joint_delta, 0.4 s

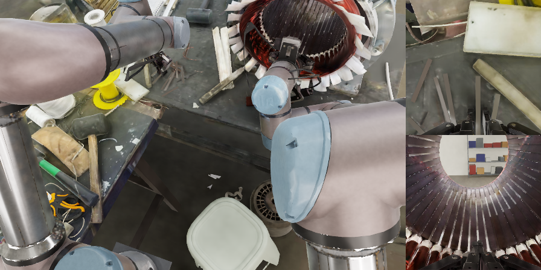R joints 114 -41 94 -204 -117 -164, 732 47 97, 89 -8 -44, -10 -99 -2, 0. L joints 94 -54 89 -125 -90 24, 655 491 13, 0 0 -100, 32 95 0, 14. Camera 74 6 758, 42 29 -86, 32 -93 -16

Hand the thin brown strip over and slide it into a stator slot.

R521462562484481512499 L500500500500500500499
